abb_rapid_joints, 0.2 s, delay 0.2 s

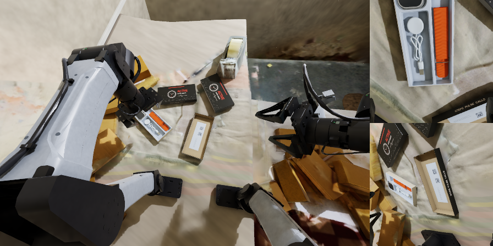R joints -33 74 69 -90 -41 -2, 209 -168 212, 30 59 -75, -44 -61 -66, 98. L joints 13 83 72 -77 1 -36, 242 218 145, 3 -1 -100, 76 -65 3, 98. Camera 64 19 565, 35 12 -93, 13 -99 -8
T_ROB_R: MoveAbsJ [-33.4,73.9,68.7,-90.4,-41.4,-1.9], vmax, fine, tool0;
T_ROB_R: g_MoveTo 97.7;
T_ROB_L: MoveAbsJ [13.1,83.3,72.0,-77.2,1.0,-36.5], vmax, fine, tool0;
T_ROB_L: g_MoveTo 97.5;

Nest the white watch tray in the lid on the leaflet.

T_ROB_R: g_MoveTo 98.2;
T_ROB_L: MoveAbsJ [15.0,85.7,70.5,-74.0,1.3,-37.3], vmax, fine, tool0;
T_ROB_L: g_MoveTo 98.1;
